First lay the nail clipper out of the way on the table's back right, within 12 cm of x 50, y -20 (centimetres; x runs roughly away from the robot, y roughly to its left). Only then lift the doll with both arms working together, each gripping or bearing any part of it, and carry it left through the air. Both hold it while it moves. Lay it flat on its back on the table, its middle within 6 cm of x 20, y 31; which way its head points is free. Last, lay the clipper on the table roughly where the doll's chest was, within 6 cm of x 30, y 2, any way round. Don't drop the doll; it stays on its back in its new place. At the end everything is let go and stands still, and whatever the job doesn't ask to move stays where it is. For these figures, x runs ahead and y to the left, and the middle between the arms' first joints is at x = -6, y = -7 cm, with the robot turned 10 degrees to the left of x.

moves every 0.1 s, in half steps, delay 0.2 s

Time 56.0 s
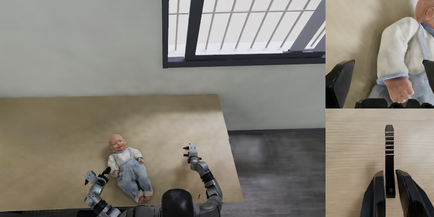C555 R540797370501572569600499500014e562759301 L409786335499570571556441558077e437754273

R457502486500498500490
R456504485
R457504486
R459502487500500500490
R459502487
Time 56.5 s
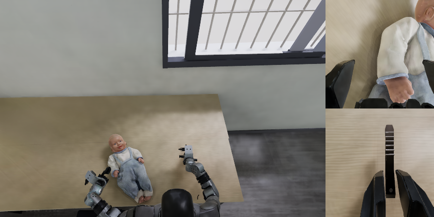C555 R533797368501572569600499499014e558761301 L409786335499570571556441558077e437754273

R462502487
R463500488
R460500486
R457500486
R456500487
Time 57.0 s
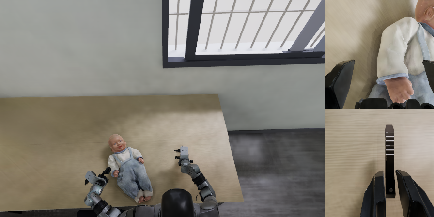C555 R527797366502572569600499498014e554763301 L409786335499570571556441558077e437754273

R457500486500498500490
R459500487
R456500487
R459502487500498497490
R458502489
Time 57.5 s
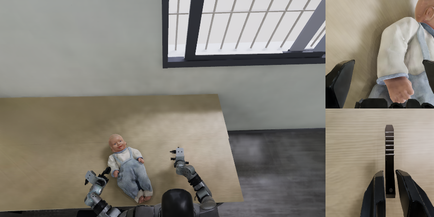C555 R520797364503572569600499497014e549764300 L409786335499570571556441558077e437754273

R458502489
R460502488
R462508487503498500490
R463514488
R465520489
